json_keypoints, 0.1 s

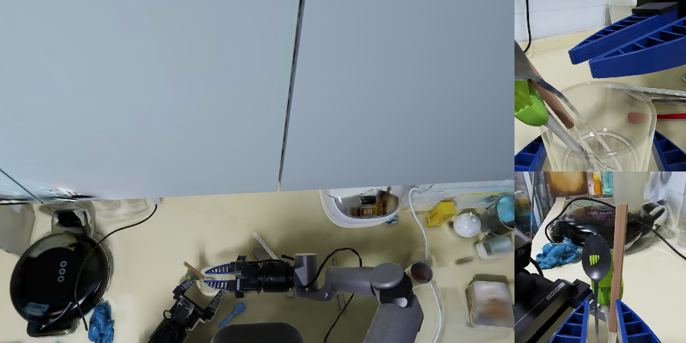R 324 98 149, 9 98 -15, 99 -10 -4, 22. L 321 105 80, 78 -61 -11, -62 -79 0, 80. Camera 70 -25 1315, 46 -3 -89, -6 -100 0
{"right": {"points": [313.0, -20.2, 167.8, 303.5, 99.9, 150.2, 344.9, 95.7, 148.5]}, "left": {"points": [227.5, 178.8, 93.0, 290.5, 65.9, 79.9, 352.2, 144.5, 80.3]}}

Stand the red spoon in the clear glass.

{"right": {"points": [311.9, -34.8, 177.8, 302.0, 85.4, 160.3, 343.7, 81.2, 158.5]}, "left": {"points": [227.4, 178.8, 93.1, 292.7, 68.7, 80.0, 349.9, 141.6, 80.2]}}
